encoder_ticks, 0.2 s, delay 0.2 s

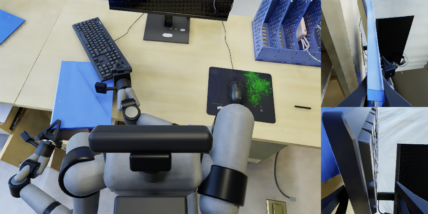R joints -7 4 -68 -97 -81 52 -13, 473 155 77, 94 28 -20, 21 -1 98, 59. L joints 46 14 63 -110 101 74 -38, 246 383 31, 94 -33 13, -14 0 99, 14. Camera -113 -9 859, 46 -1 -89, -1 -100 1
1970,2092,1279,943,1126,2643,1905,59,2573,2210,2767,798,3198,2894,1611,14

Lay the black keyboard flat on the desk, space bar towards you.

1966,2068,1298,978,1134,2625,1913,1,2565,2210,2764,796,3210,2896,1599,0
